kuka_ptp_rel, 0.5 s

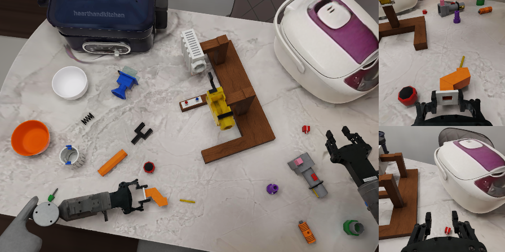R joints -7 15 34 -128 -1 50 58, 442 -298 232, 87 36 -33, 40 -92 5, 35. L joints 46 48 -10 -113 -23 -14 -51, 239 175 42, 38 -85 -36, -92 -38 -7, 34. Camera 178 29 949, 30 5 -95, 16 -99 0

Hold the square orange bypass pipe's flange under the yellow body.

R: PTP_REL {A1 -4.18, A2 24.75, A3 -9.49, A4 -1.73, A5 9.28, A6 5.05, A7 11.26}
R: GRIP(32.6)
L: PTP_REL {A1 -21.62, A2 0.58, A3 15.12, A4 -7.39, A5 21.33, A6 -5.77, A7 0.38}
L: GRIP(0.0)
